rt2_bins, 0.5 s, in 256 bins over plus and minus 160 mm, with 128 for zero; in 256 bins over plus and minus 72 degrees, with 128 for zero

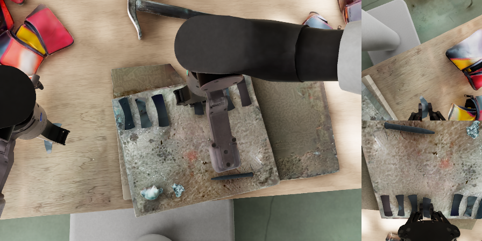R 344 -88 48, 0 -1 -100, -22 97 -1, 15. L 276 178 68, -1 0 -100, 32 95 0, 14. Camera 151 -7 857, 19 -6 -98, -2 -100 6

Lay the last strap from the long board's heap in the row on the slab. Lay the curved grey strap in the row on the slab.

0 128 128 133 128 128 128 147 141 77 130 128 128 144 255
